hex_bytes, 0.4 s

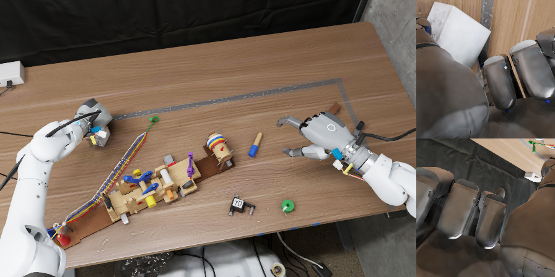R 203 907 481, -52 78 33, 24 51 -83, 57, tips -69 -129 234, -66 -198 235, -30 -145 134, -9 -147 131, 10 -153 122. L -358 1088 598, -47 87 16, 31 -1 95, 67, tips -70 130 225, -69 210 226, -30 153 127, -9 155 123, 10 161 115. Camera 1131, 0 88 47, 100 0 0

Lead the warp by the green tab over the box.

8008008008008008005F68008008008008008008008008008008008008008008008058027F2800800800424800800800800800800800800800800800800800800800
